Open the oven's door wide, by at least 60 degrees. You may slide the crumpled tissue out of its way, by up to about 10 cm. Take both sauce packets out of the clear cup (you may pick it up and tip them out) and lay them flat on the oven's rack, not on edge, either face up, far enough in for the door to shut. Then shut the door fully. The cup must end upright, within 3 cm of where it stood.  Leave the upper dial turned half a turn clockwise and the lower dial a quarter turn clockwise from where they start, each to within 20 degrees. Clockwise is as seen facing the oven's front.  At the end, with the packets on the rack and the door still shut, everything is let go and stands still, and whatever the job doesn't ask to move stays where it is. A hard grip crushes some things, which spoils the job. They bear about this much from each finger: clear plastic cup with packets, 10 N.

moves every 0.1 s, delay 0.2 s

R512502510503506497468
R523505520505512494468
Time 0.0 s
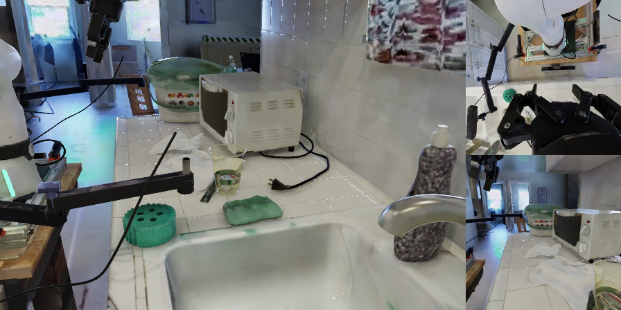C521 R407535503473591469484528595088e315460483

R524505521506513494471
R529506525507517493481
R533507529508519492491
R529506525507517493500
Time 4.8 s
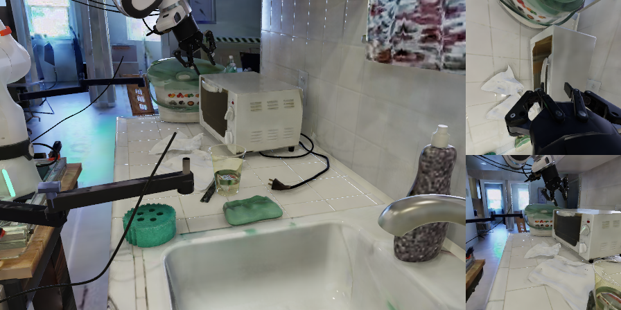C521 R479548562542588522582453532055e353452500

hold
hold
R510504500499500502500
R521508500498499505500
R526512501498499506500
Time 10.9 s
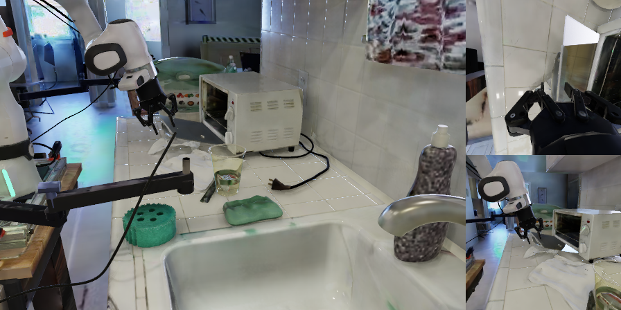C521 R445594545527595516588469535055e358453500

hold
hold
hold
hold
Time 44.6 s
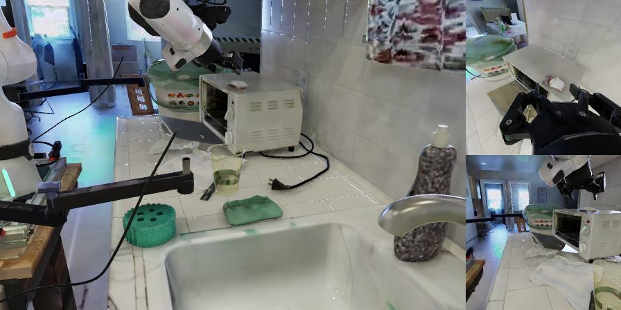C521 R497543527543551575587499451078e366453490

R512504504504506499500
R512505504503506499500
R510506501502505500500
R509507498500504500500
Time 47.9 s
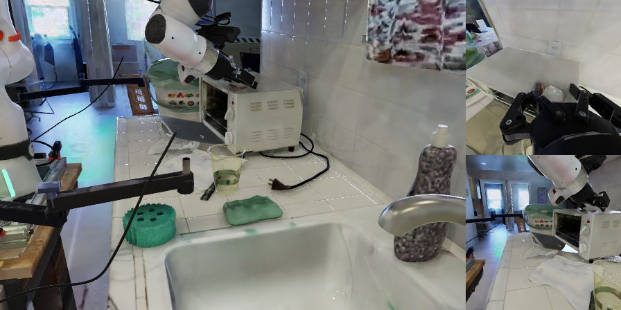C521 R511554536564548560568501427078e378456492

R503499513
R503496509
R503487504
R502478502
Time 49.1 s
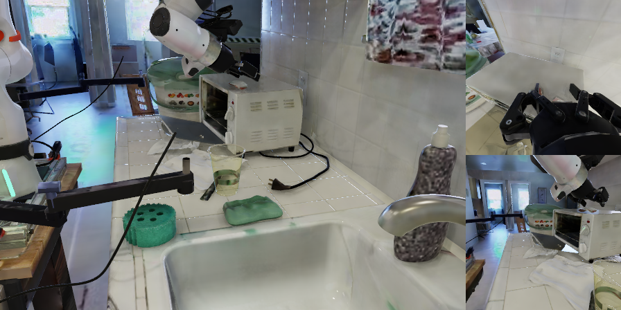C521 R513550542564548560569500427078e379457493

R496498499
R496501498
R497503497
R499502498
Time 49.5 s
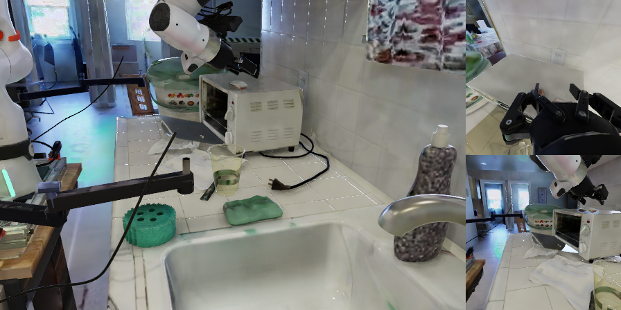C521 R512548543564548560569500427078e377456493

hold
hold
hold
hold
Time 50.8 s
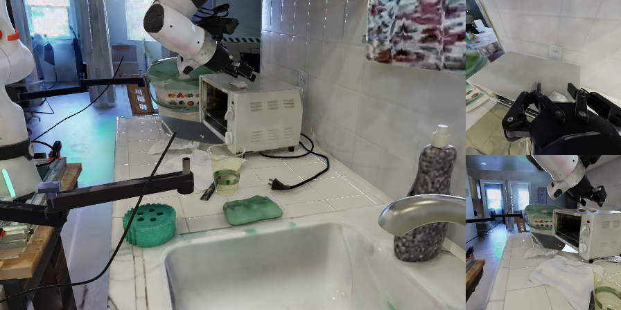C521 R510550537565549559566502425070e375455493

R493505488501502496500
R498507494501502496500
R501509499500501496500
R503510500500501497500
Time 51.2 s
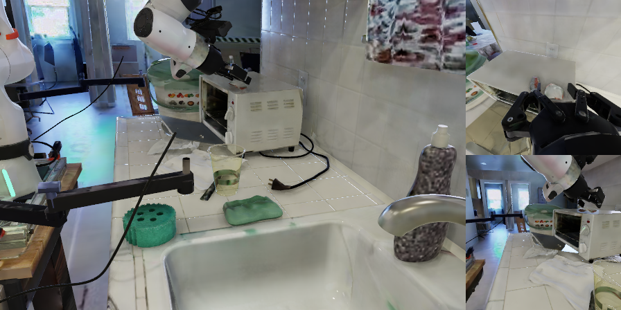C521 R507551533567547557564502423070e372454493

R504509500
R505510500
R505512501
R505513501
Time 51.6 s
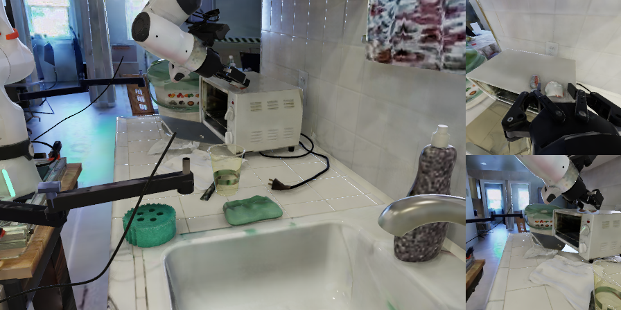C521 R506552533568547557564501423070e372454493

R505512500
R505511500
R506508500500500498460
R506506500500500497460
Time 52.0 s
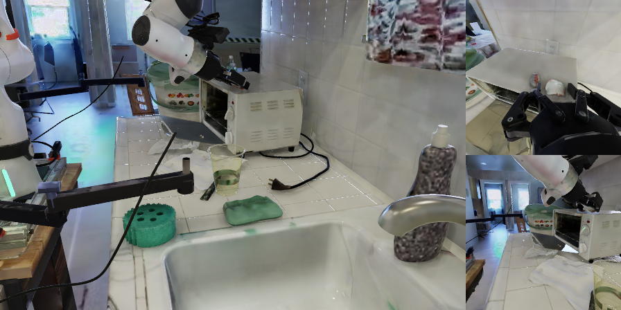C521 R506554533568547557564502423070e373455492

R506505500500500497460
R506504499500501497460
R506504499500501498460
R506504499500500498460
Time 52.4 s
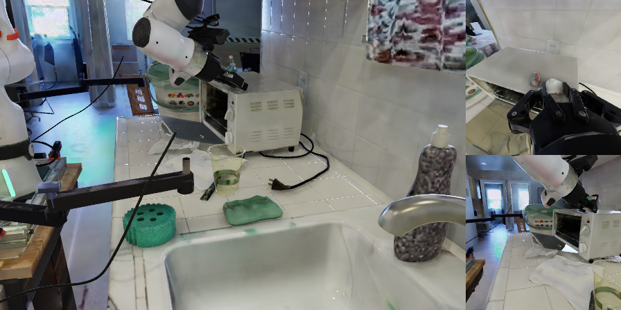C521 R506555533568546557564501423046e374455492

R505504500499500499460
R504504500499500499460
R502504501
R501504501
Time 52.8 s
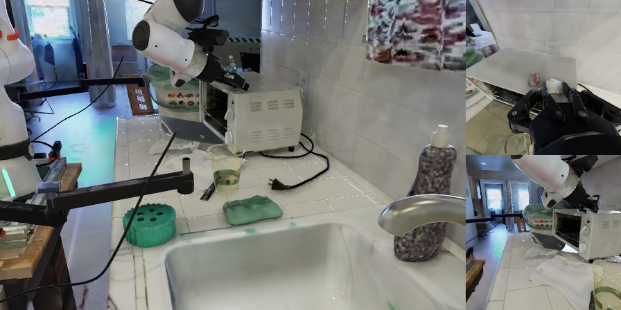C521 R507555532569545557564500423045e374455492

R500504501
R500504502
R499504501
R499504501
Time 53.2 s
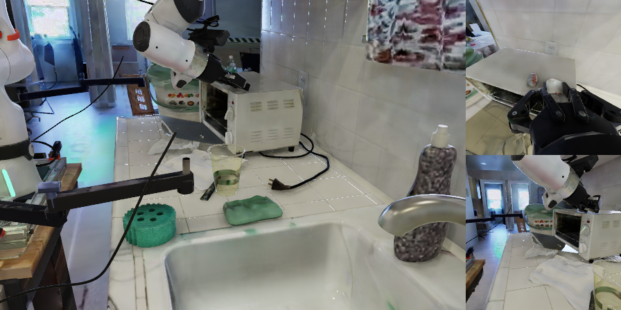C521 R508555532569544557564500423045e375455492

R499504501
R499504501
R499504501
R499504500
R498504500
R498504500
R497493500
R496482499
R486475501499499502490
R477468502498498503490
R463468505497497504490
R450472507497496504490
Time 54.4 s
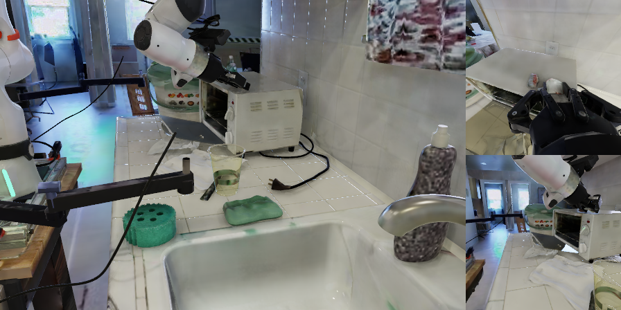C521 R507554533568545558565500424045e374455492

R440478508496495505490
R436485509496495505490
R435489509496495505490
R439491509496495505490
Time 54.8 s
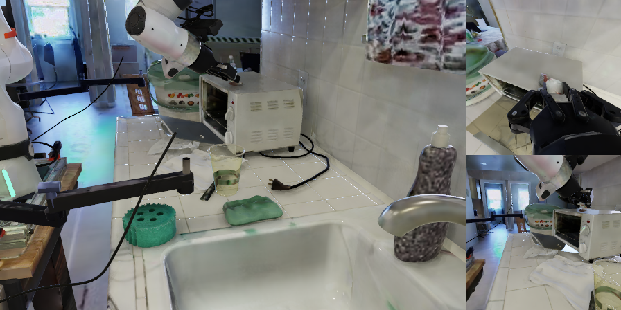C521 R498550537564549559568499427045e365453494

R445500513497494504490
R451509517498494503490
R460511516498495503490
R470518518500495502490
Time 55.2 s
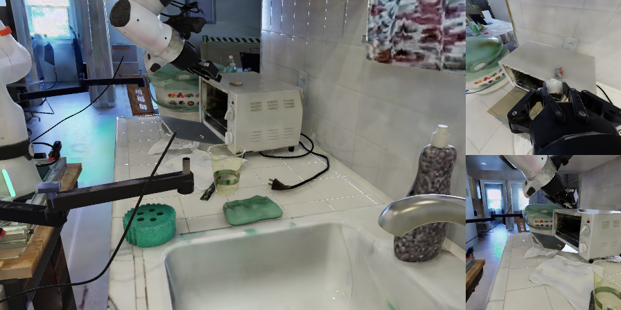C521 R485551541558554561572499431045e354452496

R479522519501496501490
R484528521501495499490
R488534524501495499490
R491537525501494499490
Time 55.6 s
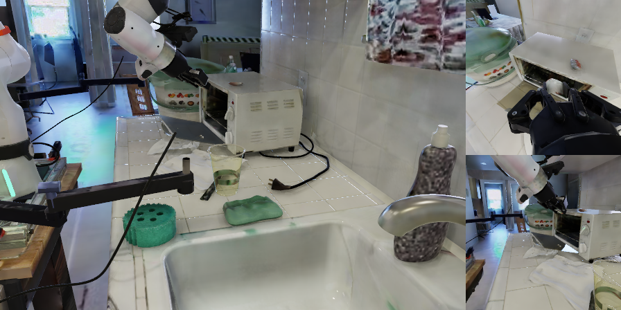C521 R476559547554557562576500435045e353452496

R494537526501494499490
R502533530501495499490
R509529534501496499490
R512521531501497499490
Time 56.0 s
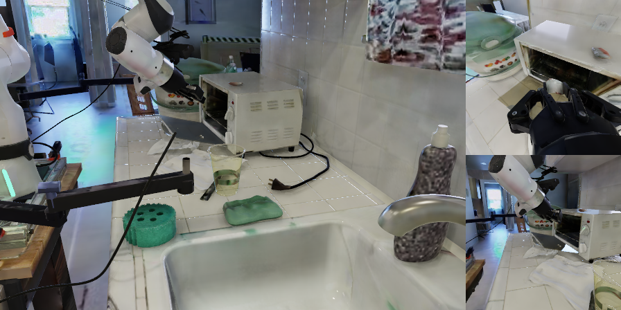C521 R472572553550557565579500439045e362453497

R521515533
R528511534500499499490
R527505530
R531503532
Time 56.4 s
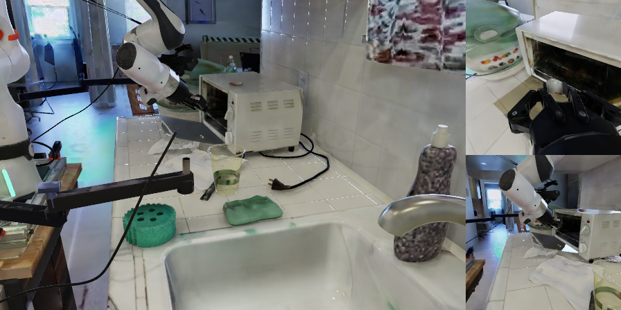C521 R474580562547557567581501442045e375456498

R532501531
R532499530
R525497521
R523497518
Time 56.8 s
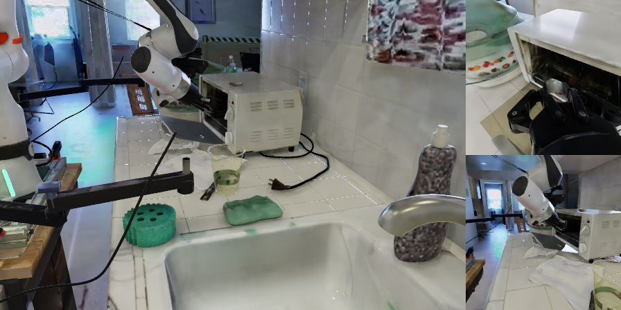C521 R481583571547557568582501443045e385460499

R520497515
R520495514
R518494513
R516494510
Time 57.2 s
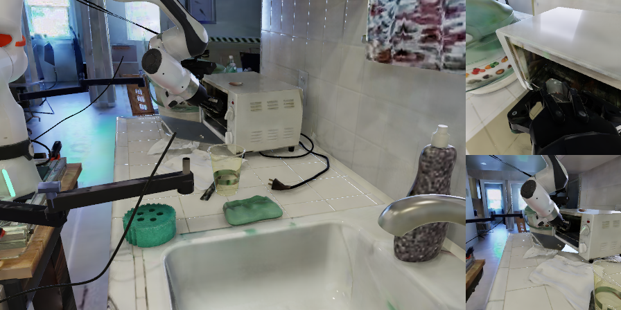C521 R486585577547557568582501443045e392464500

R514493507
R511494504
R509496502
R508498500
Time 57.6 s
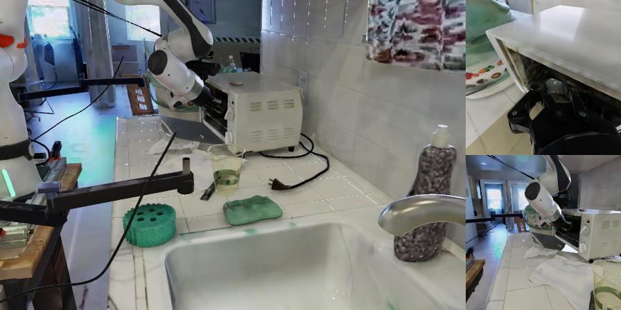C521 R488587580546557568582501443045e396466501

R508498499
R507495499
R507493499
R505493499
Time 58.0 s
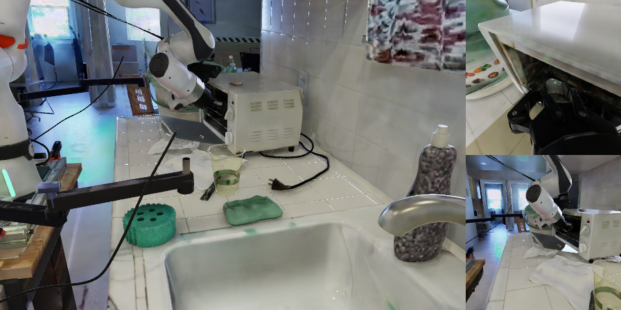C521 R489588581547557568582501443045e397468502

R505493498
R505493498
R505493498
R505493499
R504493499
R502494500
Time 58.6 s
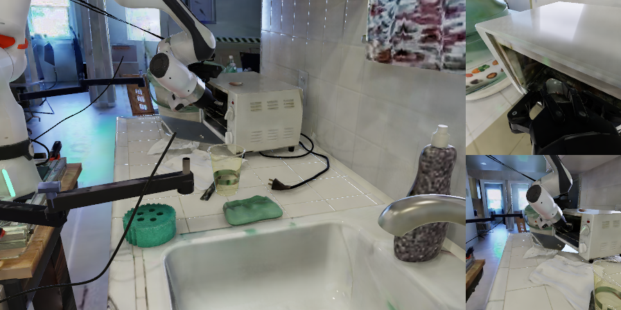C521 R490588581547557568582501442044e398468502

R500495500
R499497500
R498497499
R498497499
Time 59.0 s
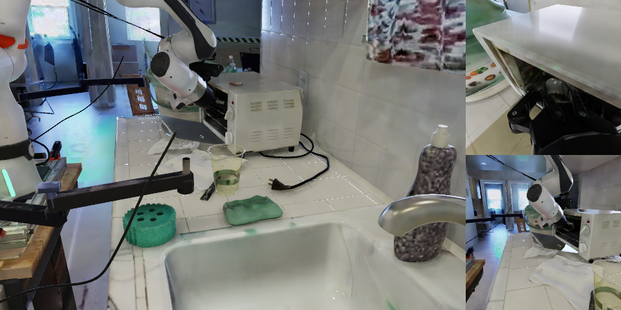C521 R491587581548556567581501442044e397468502

R498497499
R498497499
R498498499
R498498499
R498499499
R497500499
R497501499
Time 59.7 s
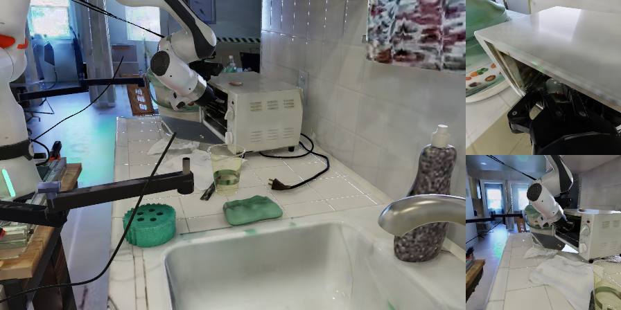C521 R491587581548556567581500442044e397467502

R498501500
hold
hold
hold
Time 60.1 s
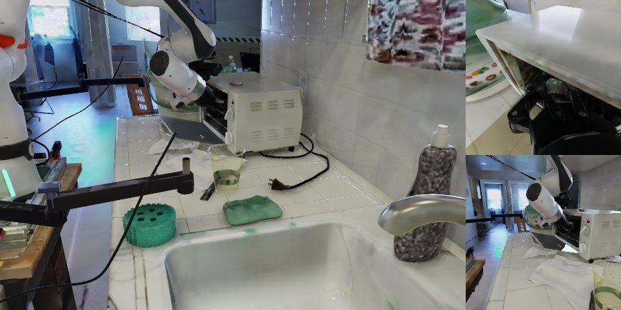C521 R491587580548556567581500442044e397467502

R500499501501500500522
R500499501501500500522
R500498501501500500522
R500497501501500500514
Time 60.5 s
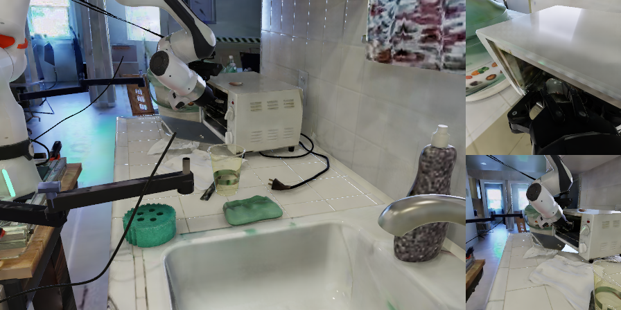C521 R491587580548556567581500442048e397467502

R496492495
R491487489
R483484478
R477481468
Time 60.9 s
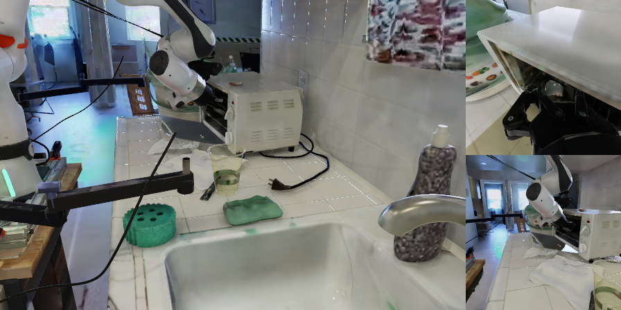C521 R490586580548556567581500442066e396466502

R474481465
R471479463
R468477464
R469477468
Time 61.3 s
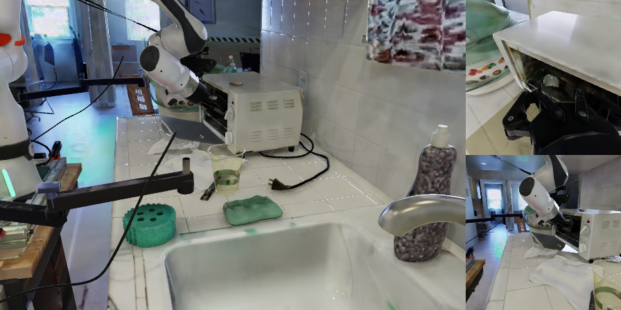C521 R486582572549557566580499440066e388462500

R473467467501501500494
R479458465501504500494
R487446465501507500500
R493438464502508500500
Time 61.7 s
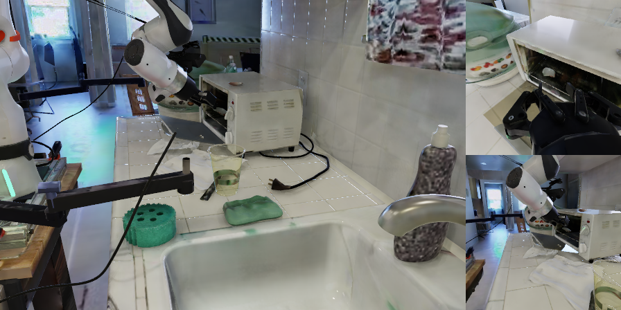C521 R479576562550557565579499439062e375456498

R500436465502510500500
R504438465501511499500
R517448469502511498500
R528457473503510497500
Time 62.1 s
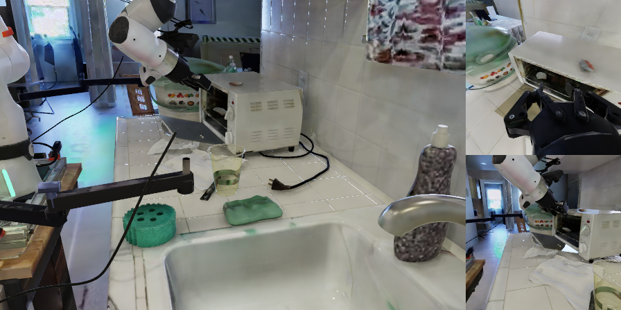C521 R478560552557555561573500432060e358452497

R533472480504508497500
R534485486503505498500
R532492493503504498500
R530496498503503498500
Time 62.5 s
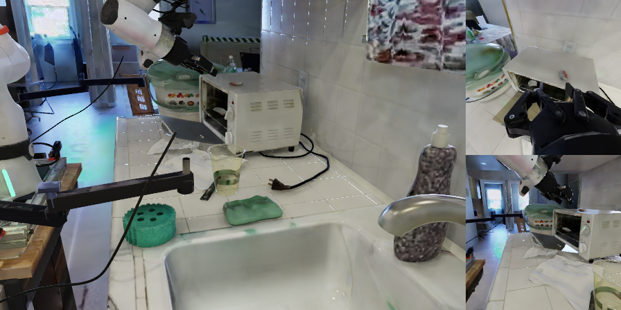C521 R483547544565550557566499425060e349452496

R528499500502502498500
R527500500
R526500499501501498500
R525500499
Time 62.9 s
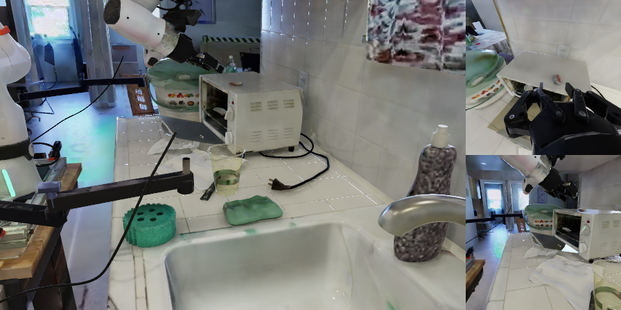C521 R488544542568548556563501423060e351452496

R524500499
R523500499500500498500
R520501500
R517502500
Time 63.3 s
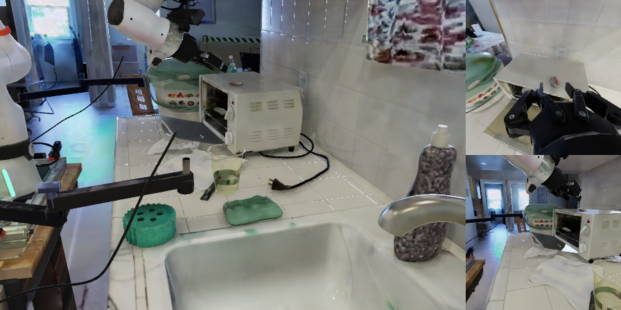C521 R491543542569547556562501422060e354452496

R515502500
R514502500
R514502500
R513502500
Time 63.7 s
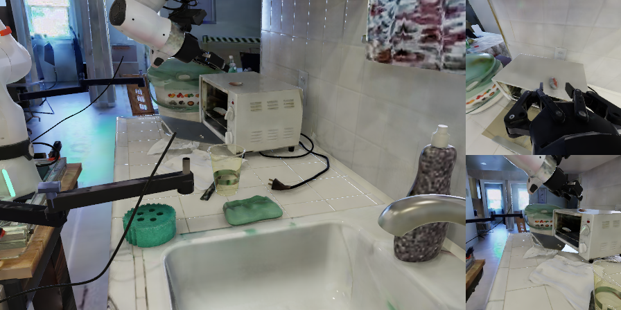C521 R492543542569546556562501422060e355452496

R510503501
R505502501
R501501502
R499499501
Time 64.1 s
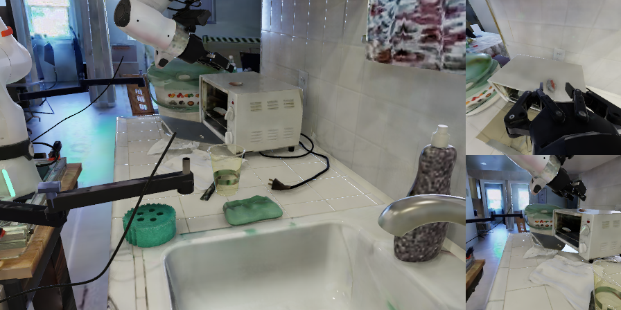C521 R496544541569546556562500422060e358452496

R497498501
R497498501
R497498501
R497498500
R497498500
R497498499
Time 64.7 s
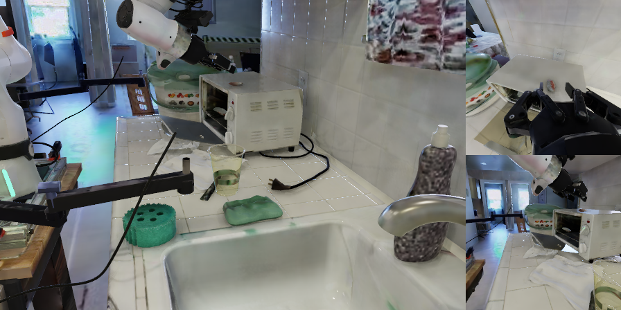C521 R496544542569546556563500422060e359452496

R497498499
R497499499
R497500499
R497501499
R497502499
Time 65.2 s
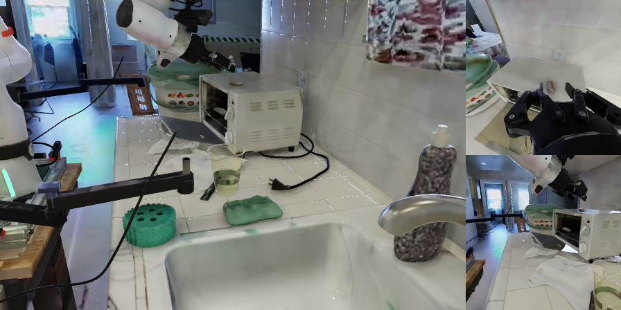C521 R496544542569545556563500422060e359452496

R498501499
hold
hold
hold
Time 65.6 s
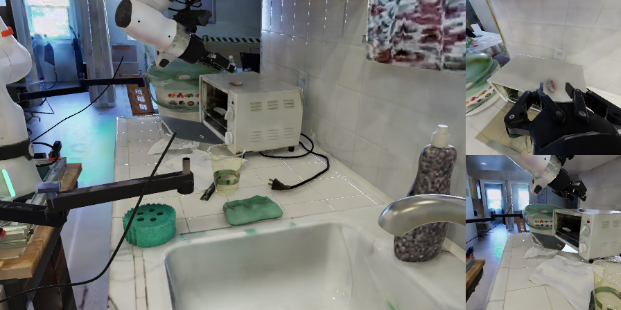C521 R496544542569546556563500422060e358452496

hold
R509506507501501500489
R517512514501502500489
R518512513500501500492
R524518514
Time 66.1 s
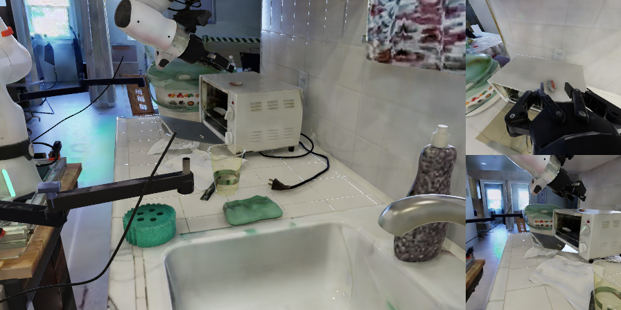C521 R495544542570545556562501422053e359452496

R527521512
R527521510
R524522509
R521522507498501500500
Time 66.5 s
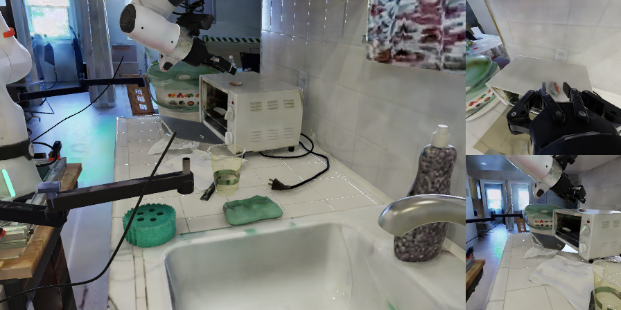C521 R498546546570544556562501421049e363453496

R518520505
R516518504
R514515503
R512514502
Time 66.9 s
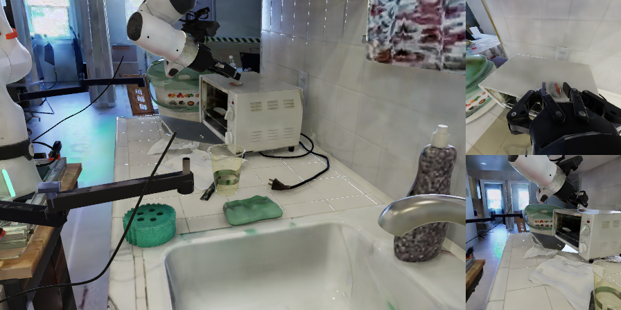C521 R501551548570544556561502421049e370454496

R511515502
R510515501
R510514501
R510513501
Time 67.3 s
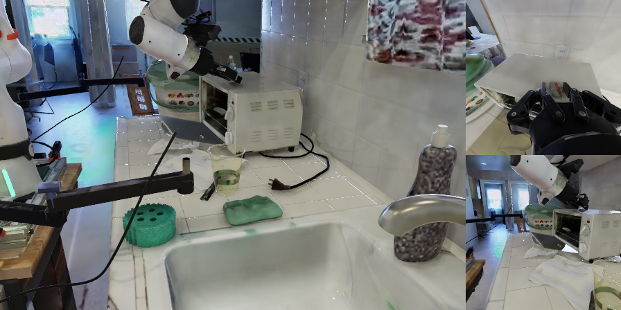C521 R502553548571544555561502421049e372455495

R510510501498500500460
R510508501498500500460
R509507501498500500460
R509507501498500500466
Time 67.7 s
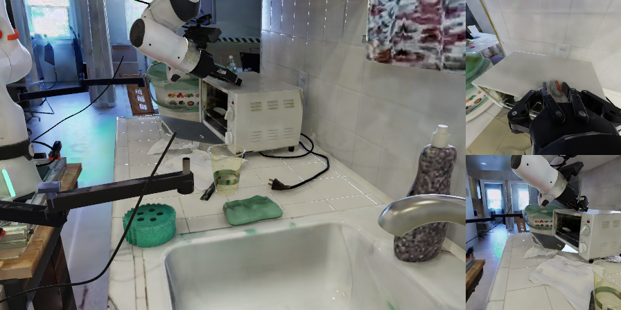C521 R502555548571545555561502421040e373455495

R509507501498500500475
R508507501498500500476
R506507501499500500476
R503507500
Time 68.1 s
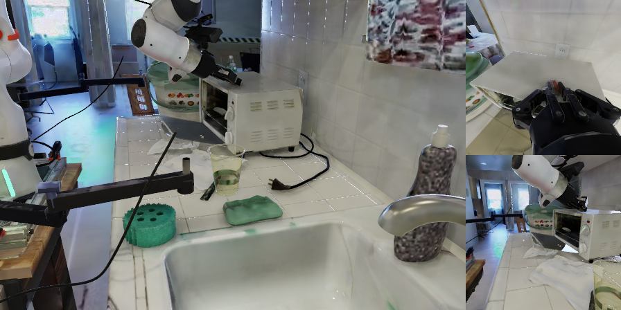C521 R503555549571544555561501421024e374455495

R500507500
R498506499
R497506498
R496506498
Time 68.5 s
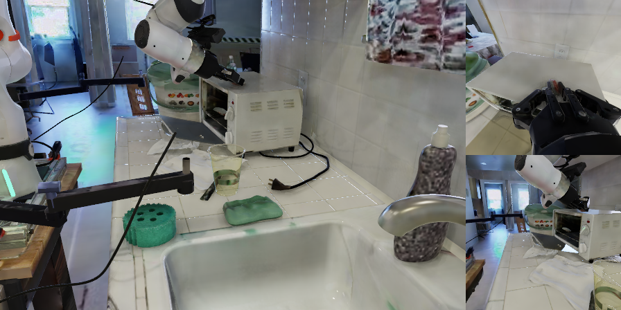C521 R505555549571544555561500421024e376456495

R496506498
R496506498
R496506498
R496506498
R496506498
R496506498
R496506498
R495495498
R493483497
R483476494498499502490
R472470491498497503490
R459470489498495504490
R446473487498493504490
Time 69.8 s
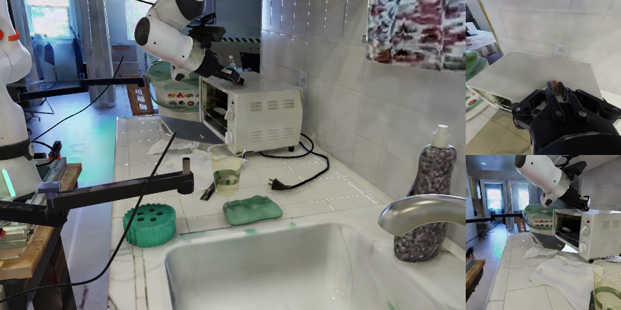C521 R505554548570546554561499421024e375456495

R438478485498492505490
R446481489500494504490
R445489491500493504490
R443496493500491504490
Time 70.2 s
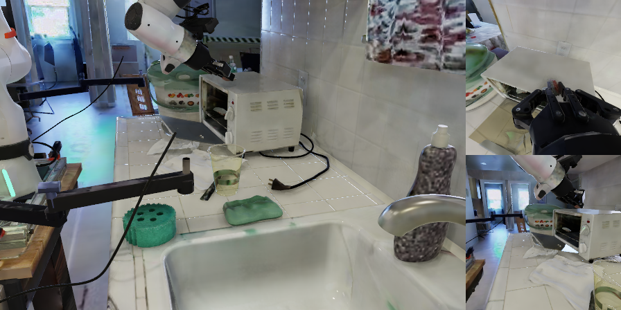C521 R496550544566552555565497424024e365453496

R449499495501491504490
R456511498501491504490
R464522502502491503490
R470524505502491503490
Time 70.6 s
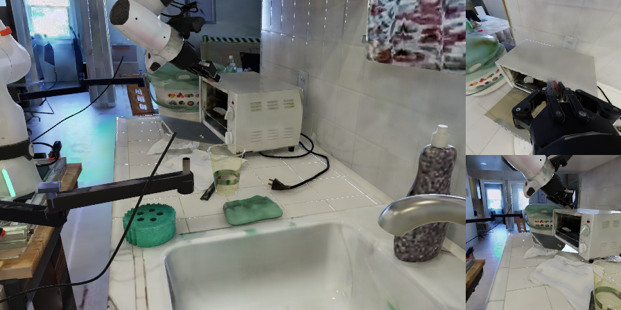C521 R485552542561555557570497428024e355452496

R479531507502491502490
R487535509502491501490
R492540511503491500490
R496530509503493500490
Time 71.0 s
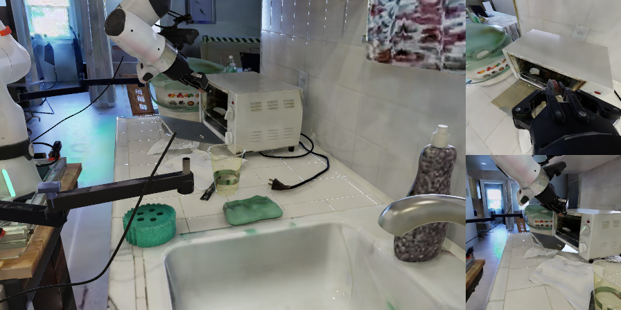C521 R479561542555558560574499433024e356452496

R503529513503494499490
R510526518504494498490
R512521519504495498490
R519518526504496499490
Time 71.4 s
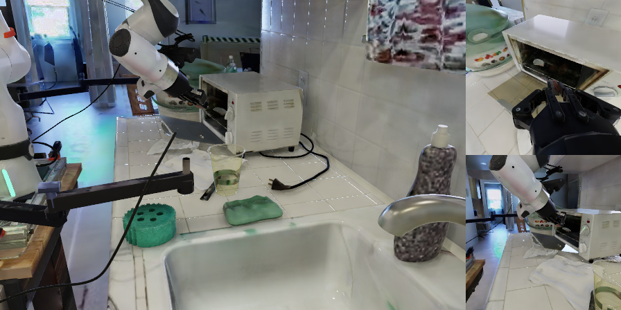C521 R477573544550559563579499438024e366453495

R525514532504497499490
R524507532504497499490
R527504535503498499490
R528502535
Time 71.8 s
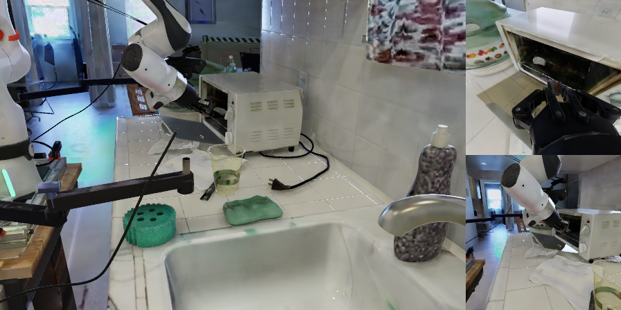C521 R481581550548558566581500441024e377456495

R529499535
R521497527
R519497523
R517497519
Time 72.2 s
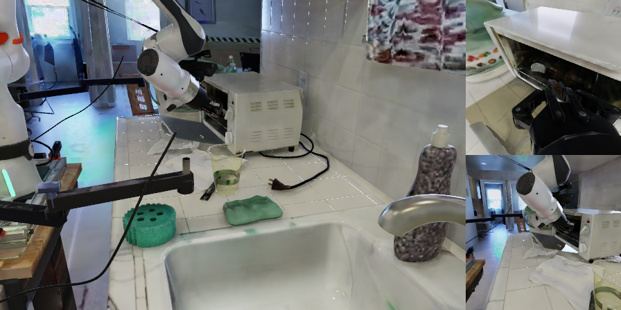C521 R488583558548557567581501442024e387460496

R516496517
R514496517
R512495515
R510494513
